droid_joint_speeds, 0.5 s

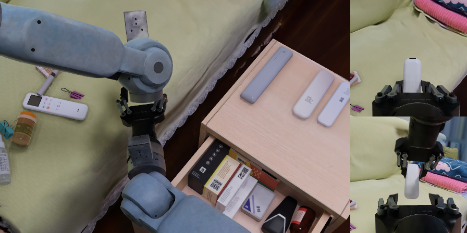R joints -24 75 -50 80 38 7 46, 593 128 130, 92 37 -11, 38 -92 9, 65. L joints 140 73 -78 -84 -153 -22 -59, 664 159 153, 64 31 -70, 42 -91 -2, 37. Camera 68 -113 958, 48 15 -87, 29 -96 0

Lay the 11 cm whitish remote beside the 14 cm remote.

[0.05, 0.11, 0.05, -0.22, 0.00, 0.05, -0.11, 0.37, 0.12, -0.06, -0.19, 0.02, 0.19, 0.03, -0.15, 1.00]
